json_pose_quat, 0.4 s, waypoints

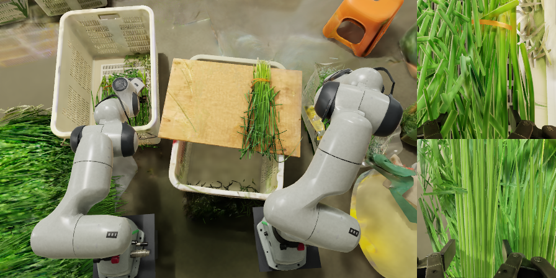R 511 -682 206, 13 0 -99, 0 -100 0, 66. L 712 324 44, 21 0 -98, 2 -100 0, 75. Camera -27 -32 1526, 32 -2 -95, -7 -100 0
{"right": {"position": [0.511, -0.682, 0.206], "rotation": [0.002, -0.998, 0.002, -0.065], "gripper": 0.066}, "left": {"position": [0.712, 0.324, 0.044], "rotation": [0.000, 0.994, 0.010, 0.106], "gripper": 0.075}}

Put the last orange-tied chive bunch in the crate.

{"right": {"position": [0.503, -0.683, 0.272], "rotation": [0.002, -0.998, 0.002, -0.069], "gripper": 0.065}, "left": {"position": [0.708, 0.319, 0.113], "rotation": [0.001, 0.994, 0.010, 0.106]}}
